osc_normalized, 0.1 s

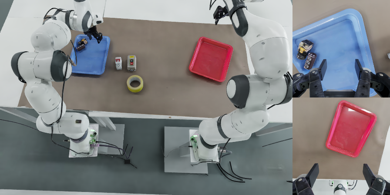R 547 -411 386, -3 -1 -100, 2 -100 1, 88. L 617 371 111, 1 4 -100, -38 -92 -4, 62. Camera -183 -6 1142, 35 0 -94, 4 -100 2

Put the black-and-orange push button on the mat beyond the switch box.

[0.000, 0.000, 0.000, 0.000, 0.000, 0.000, -0.98, 0.031, 0.074, 0.002, 0.000, 0.001, -0.044, -0.39]
